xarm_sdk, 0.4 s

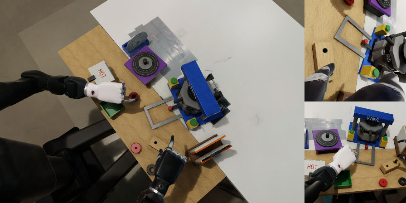R 465 -162 151, 34 63 -70, 77 23 59, 65, tips -19 69 184, -18 146 190, -27 87 128, -44 92 126, -64 97 121. L 442 90 91, 66 -6 -75, 42 -80 43, 61, tips -3 88 165, -4 170 167, 13 111 115, 30 104 112, 46 110 111. Camera 399 -187 917, 13 24 -96, 85 -52 -1
right.set_servo_cartesian([464.9, -162.4, 151.1, 139.7, -24.0, 125.7])
right.set_gripper_position(544)
right.move_thumb(-18.9, 68.8, 184.0)
right.move_index(-18.4, 146.0, 190.2)
right.move_middle(-26.8, 87.1, 128.0)
right.move_ring(-44.3, 91.9, 125.6)
right.move_little(-64.0, 97.2, 121.0)
left.set_servo_cartesian([442.5, 89.5, 91.0, 150.5, -30.2, 43.4])
left.set_gripper_position(574)
left.move_thumb(-2.8, 88.2, 165.2)
left.move_index(-4.4, 169.5, 167.2)
left.move_middle(12.6, 111.1, 114.9)
left.move_ring(29.8, 104.4, 112.0)
left.move_little(45.8, 109.9, 111.5)

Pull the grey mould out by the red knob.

right.set_servo_cartesian([461.6, -140.4, 160.3, 143.5, -13.8, 131.4])
right.set_gripper_position(444)
right.move_thumb(-19.0, 72.1, 183.7)
right.move_index(-18.8, 142.1, 190.8)
left.set_servo_cartesian([480.0, 47.0, 76.1, 155.5, -42.0, 33.6])
left.set_gripper_position(476)
left.move_thumb(-2.6, 91.3, 165.1)
left.move_index(-4.2, 165.8, 168.0)
